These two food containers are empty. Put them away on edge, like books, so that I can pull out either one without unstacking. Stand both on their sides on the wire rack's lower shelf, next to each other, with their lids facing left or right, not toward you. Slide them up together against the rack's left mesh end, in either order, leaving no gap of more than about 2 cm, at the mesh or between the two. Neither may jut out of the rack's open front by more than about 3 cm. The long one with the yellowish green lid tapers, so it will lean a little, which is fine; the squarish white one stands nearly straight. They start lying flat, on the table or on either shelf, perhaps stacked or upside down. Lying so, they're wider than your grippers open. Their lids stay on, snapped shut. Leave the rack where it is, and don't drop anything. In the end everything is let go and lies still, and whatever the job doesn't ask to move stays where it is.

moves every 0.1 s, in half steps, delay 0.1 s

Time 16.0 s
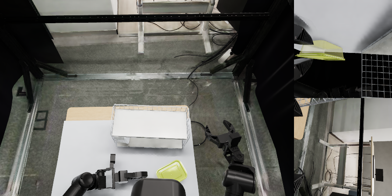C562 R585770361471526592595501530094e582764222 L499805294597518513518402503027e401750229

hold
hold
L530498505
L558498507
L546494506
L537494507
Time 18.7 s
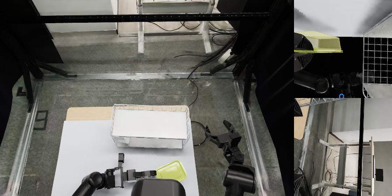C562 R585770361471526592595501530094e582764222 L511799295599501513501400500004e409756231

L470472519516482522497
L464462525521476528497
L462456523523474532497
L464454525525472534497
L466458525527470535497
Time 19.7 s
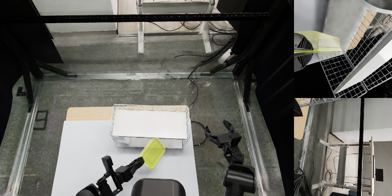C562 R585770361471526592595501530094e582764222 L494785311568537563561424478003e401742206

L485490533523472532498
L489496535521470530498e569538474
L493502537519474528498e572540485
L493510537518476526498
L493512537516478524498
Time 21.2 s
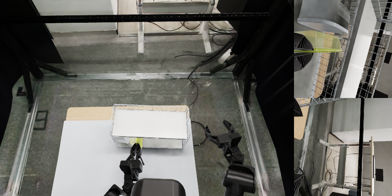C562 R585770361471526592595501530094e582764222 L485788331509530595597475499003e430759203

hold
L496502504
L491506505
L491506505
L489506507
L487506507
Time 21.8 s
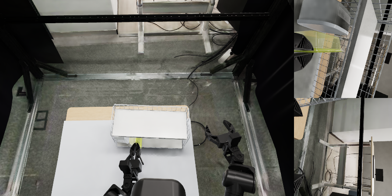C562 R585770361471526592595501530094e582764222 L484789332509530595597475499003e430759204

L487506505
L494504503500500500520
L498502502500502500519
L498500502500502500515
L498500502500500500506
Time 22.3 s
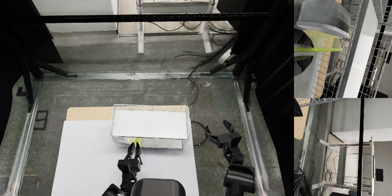C562 R585770361471526592595501530094e582764222 L483790332509530595597475498018e429758204

hold
hold
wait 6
L498494480500510500500
L496486457500520500500
L483486446500516502500
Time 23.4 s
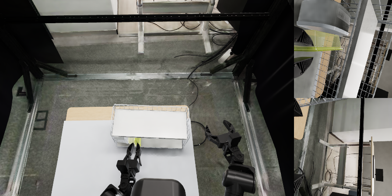C562 R585770361471526592595501530094e582764222 L483789330514530594596475493021e426756203

L477486446500510502500
L473486445498506500500
L471486447498504500500
L483492468
L495500487
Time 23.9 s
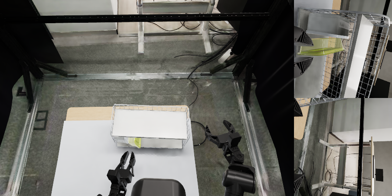C562 R585770361471526592595501530094e582764222 L477785318521530593596476486021e413746196

hold
hold
hold
hold
hold
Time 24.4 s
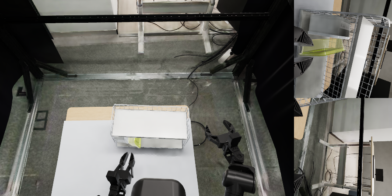C562 R585770361471526592595501530094e582764222 L476785317521530593596475486021e412744195

hold
hold
hold
hold
hold
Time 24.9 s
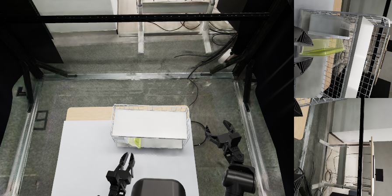C562 R585770361471526592595501530094e582764222 L476785317521530593596475486021e412744195

hold
hold
hold
hold
hold
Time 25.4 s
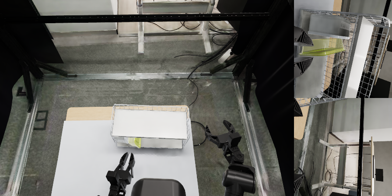C562 R585770361471526592595501530094e582764222 L476785317521530593596475486021e412744195

done
